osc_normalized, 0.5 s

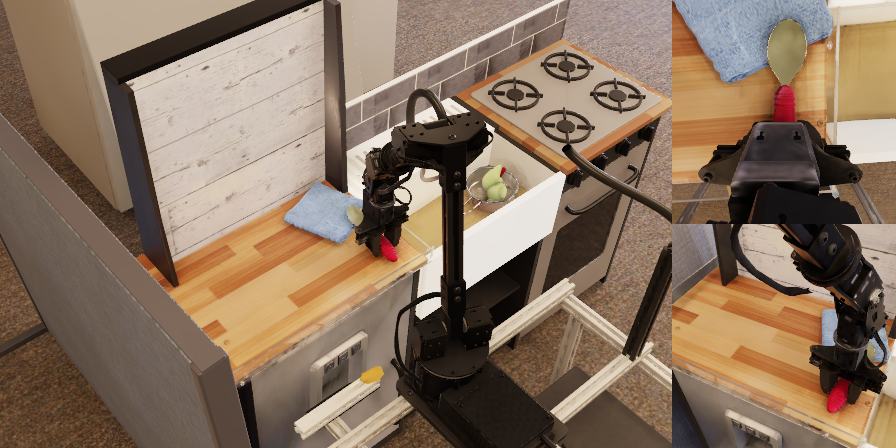R 253 -102 153, 2 -1 -100, -7 -100 1, 23. Camera -443 537 1134, 56 -44 -71, -62 -79 0

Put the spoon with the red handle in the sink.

[-0.005, 0.002, 0.239, 0.000, 0.003, 0.000, 1.00]
